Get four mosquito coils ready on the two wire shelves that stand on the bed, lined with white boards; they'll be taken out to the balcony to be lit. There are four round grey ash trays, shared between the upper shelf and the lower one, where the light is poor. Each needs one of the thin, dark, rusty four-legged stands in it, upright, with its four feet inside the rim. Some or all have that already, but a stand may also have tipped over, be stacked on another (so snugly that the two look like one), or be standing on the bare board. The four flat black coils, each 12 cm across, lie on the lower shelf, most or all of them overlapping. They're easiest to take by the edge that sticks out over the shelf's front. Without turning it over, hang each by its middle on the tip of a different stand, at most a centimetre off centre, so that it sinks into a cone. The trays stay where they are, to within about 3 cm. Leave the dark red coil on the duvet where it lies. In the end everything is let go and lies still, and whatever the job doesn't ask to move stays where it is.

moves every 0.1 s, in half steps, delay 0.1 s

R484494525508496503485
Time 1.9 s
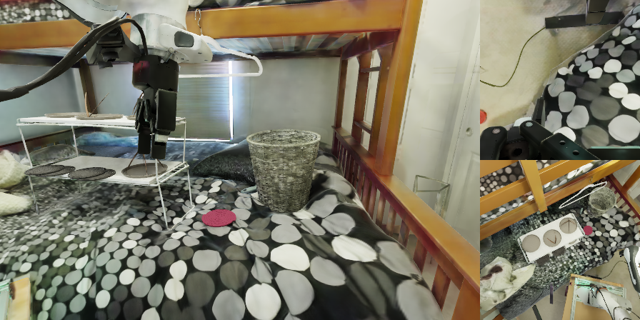C518 R461534352488596475444514581088e368447307

R466490549518492504485
R452484572526488506487
R459482561524488504500
R455480560526488502485
R450480564528488502485
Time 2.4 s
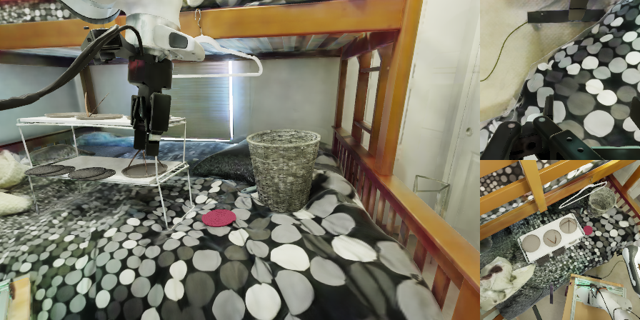C518 R456533361486597483441505580072e368448305

R444482574532486505487
R453486556526488502500
R453486558526488502485
R451486562528486502485
R444484572532486505488
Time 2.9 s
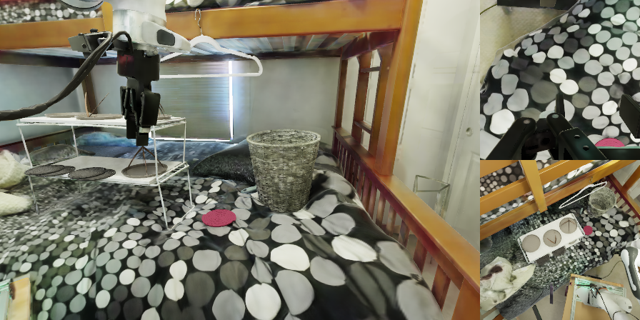C518 R447529374483599498435490575046e364448301

R455488556526488502500
R453486556526488502489
R451486562528486502489
R446484572532486505491
R455486556526488504500
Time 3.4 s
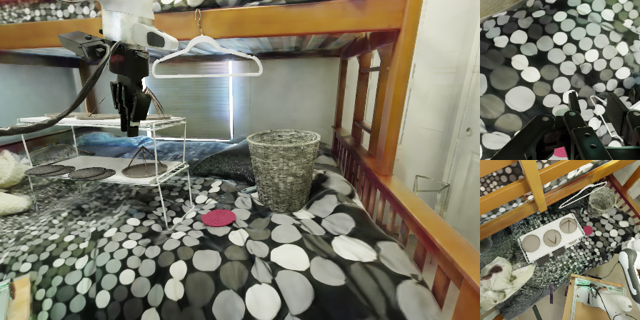C518 R439527386480597511431478569032e363449298

R455486556526488504500
R453484562528488504500
R446482572532486505500
R457486555526490502500
R455486556526490502500
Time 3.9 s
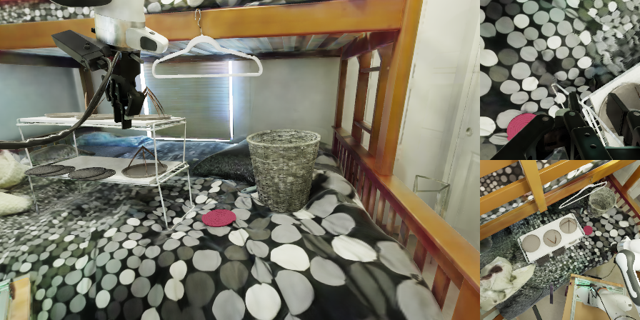C518 R430524399475594524427466559032e363450296

R453484560528488502500
R446482570532486505500
R457486555524490504500
R455486556526490504500
R455484562528488504500
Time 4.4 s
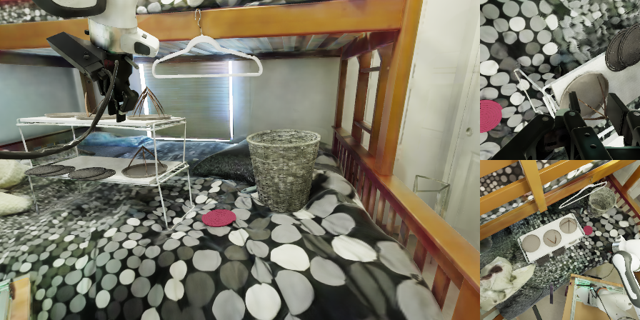C518 R421522411470588537425454548032e365450294

R448482572532486505500
R459488557524490502500
R459490559524490502500
R458488565526488504500
R451486576530488505500
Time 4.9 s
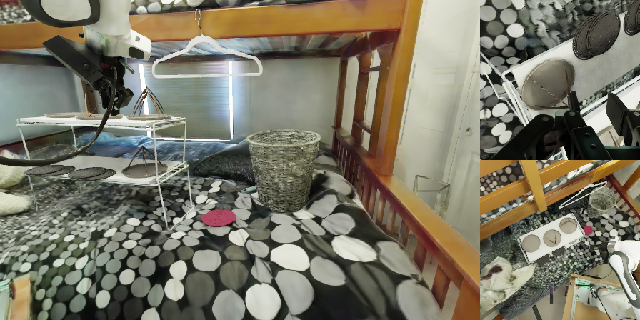C518 R413518422465581547424446536032e367450293

R463492561524490504500
R463492563524490504500
R460490569526488504500
R453486578530488505500
R465490563524490502500
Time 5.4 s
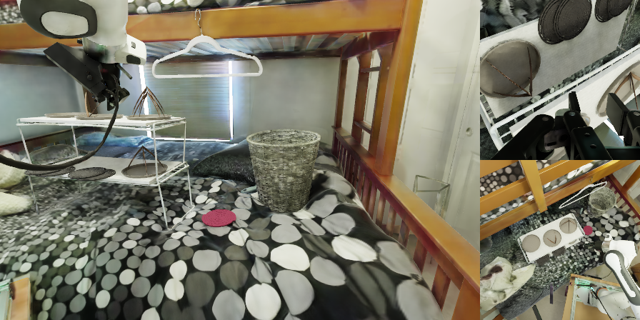C518 R404516434459571557424439521032e370449295

R464488567524490502500
R462484573526488502500
R457478585530488505500
R468482572524490504500
R472486570522490502500
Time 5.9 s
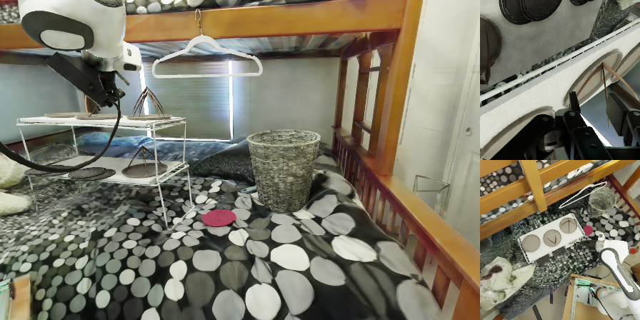C518 R395514445453560564425434506032e374448299

R476486566520492502500
R476484564520492502500
R481484559518494502500
R485486553516494501500
R490488543514496501500
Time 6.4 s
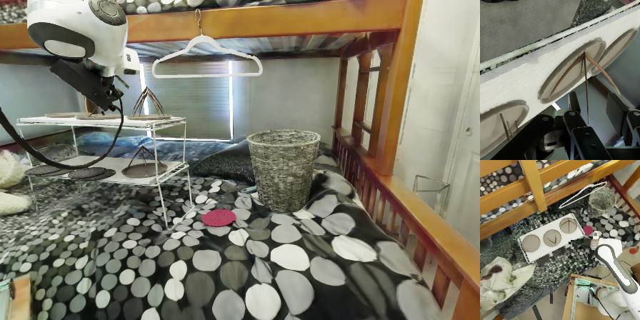C518 R389512454448552567426432495032e377447305

R495490540512498499500
R495490534510498499500
R495490534510498499500
R495490532510498501500
R495492532510498501500
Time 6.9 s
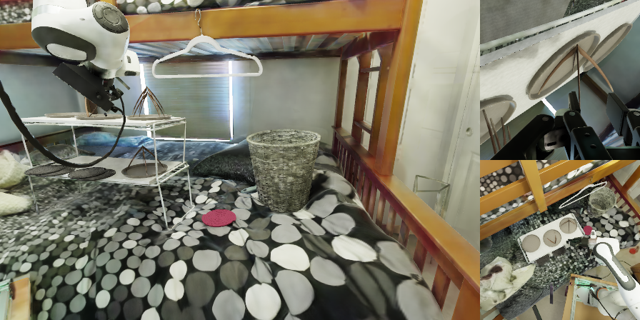C518 R386511458445548569427432490032e378447308

R497494530508500501500
R500494524506500499500
R502494520
R504494518
R505494516
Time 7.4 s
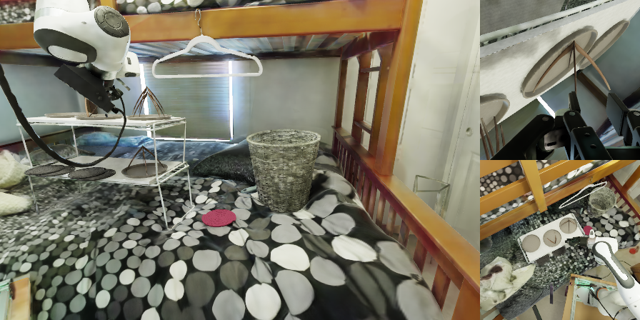C518 R385510460444546569428432488032e379446310

R505494516
R505496514
R503498510
R502500504
hold
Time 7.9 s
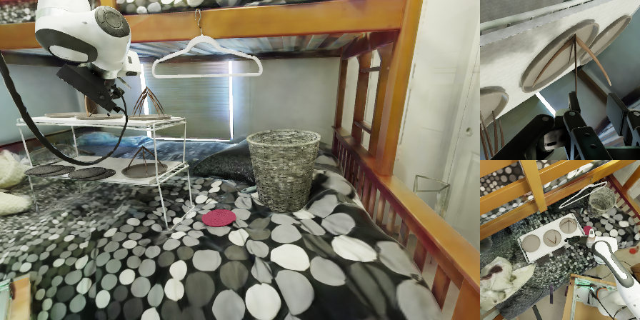C518 R386510462445546570427433487032e379446311

hold
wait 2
R483518513502502498500
R468538527504504498500
R459552533504504496500
R455562536
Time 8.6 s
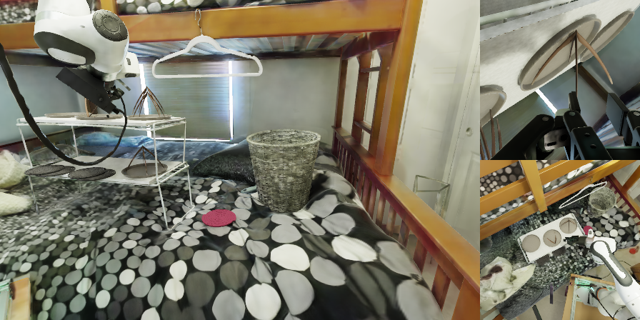C518 R383512466447544572427433486032e380446313

R459560535500502496500
R467548533502502496500
R480530526
R484520525502502496495
R488512525500502498495
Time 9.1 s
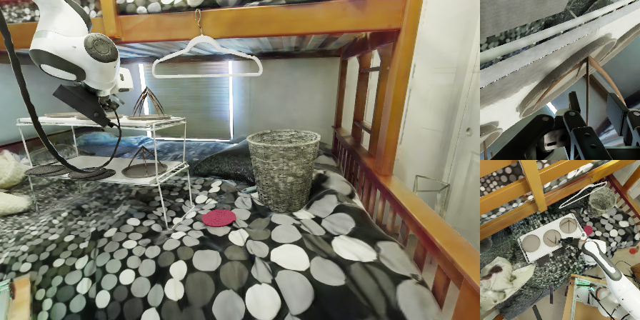C518 R376521470448544573426435486032e380447320

R488510525
R488510523
R488510521
R493508515
R493508515
